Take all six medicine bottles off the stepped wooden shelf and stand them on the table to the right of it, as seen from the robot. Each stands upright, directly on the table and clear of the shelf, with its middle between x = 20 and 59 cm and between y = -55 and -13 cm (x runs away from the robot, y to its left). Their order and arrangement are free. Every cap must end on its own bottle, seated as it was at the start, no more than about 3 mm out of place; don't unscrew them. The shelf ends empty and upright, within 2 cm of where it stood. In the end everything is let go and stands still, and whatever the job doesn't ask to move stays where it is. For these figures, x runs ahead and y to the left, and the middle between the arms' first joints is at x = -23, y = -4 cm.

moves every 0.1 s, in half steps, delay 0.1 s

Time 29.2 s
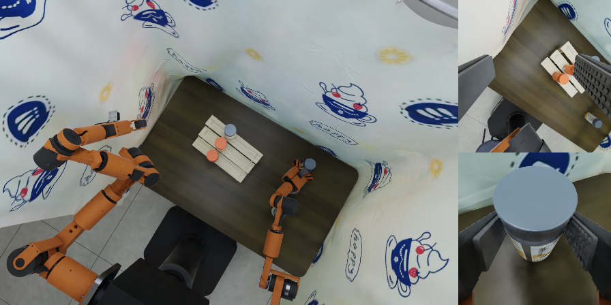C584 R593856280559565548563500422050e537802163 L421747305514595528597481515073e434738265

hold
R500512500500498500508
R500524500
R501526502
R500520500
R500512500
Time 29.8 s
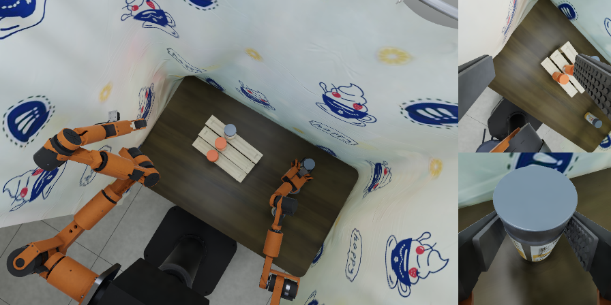C584 R593861281559565548563500423050e537802163 L421747305514595528597481515073e434738265

R500506500500500500523
R500502500500500500523
R500500500500500500517
R500500500500500500505
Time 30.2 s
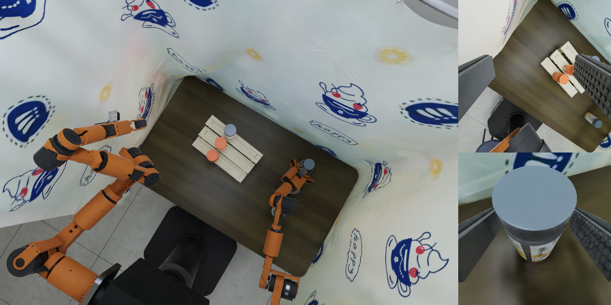C584 R593862281559565548563500423069e537802163 L421747305514595528597481515073e434738265

hold
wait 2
R496488498
R495476496
R495474496
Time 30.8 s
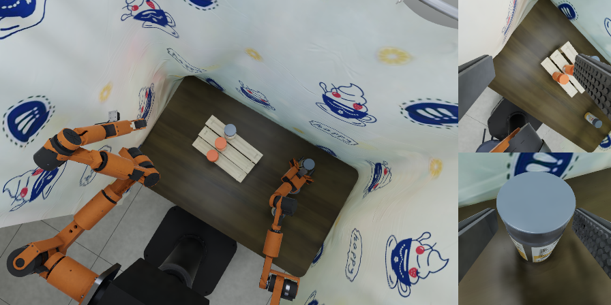C584 R593859281559564549564500423071e536802163 L421747305514595528597481515073e434738265

R494474494
R494474494
R495474496
R495474496
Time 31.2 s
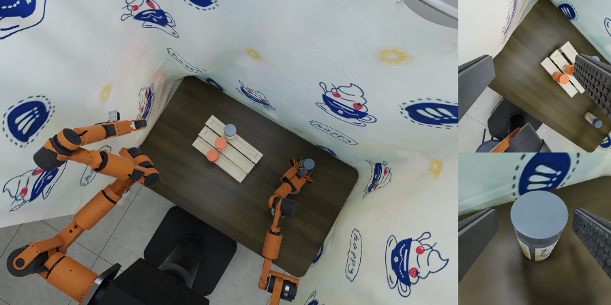C584 R591853280559564549564500423071e536803162 L421747305514595528597481515073e434738265

R494472494
R492474495
R495474496
R496486498
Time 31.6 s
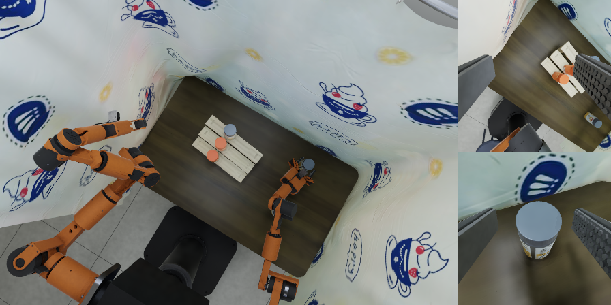C584 R590847279559564549564500423071e536803162 L421747305514595528597481515073e434738265

R499496498
hold
hold
hold
